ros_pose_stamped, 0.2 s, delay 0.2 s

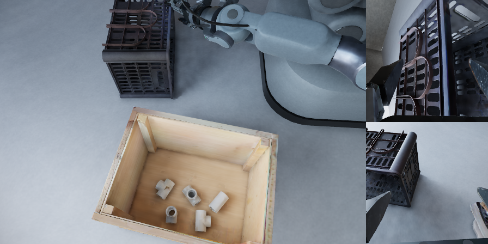R 302 -332 398, 79 21 -57, 27 -96 2, 101. L 399 -12 283, 63 -66 -40, -56 -3 -83, 79. Camera 306 713 862, 5 -45 -89, -100 -6 -2
right_pose: {position: {x: 0.3020, y: -0.3317, z: 0.3980}, orientation: {x: -0.878, y: -0.125, z: -0.459, w: 0.056}}
right_gripper: {position: 0.1014}
left_pose: {position: {x: 0.3986, y: -0.0116, z: 0.2830}, orientation: {x: -0.475, y: 0.690, z: -0.539, w: 0.087}}
left_gripper: {position: 0.0786}

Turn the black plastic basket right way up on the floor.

left_pose: {position: {x: 0.4389, y: -0.0104, z: 0.2613}, orientation: {x: -0.475, y: 0.690, z: -0.540, w: 0.087}}
left_gripper: {position: 0.0690}
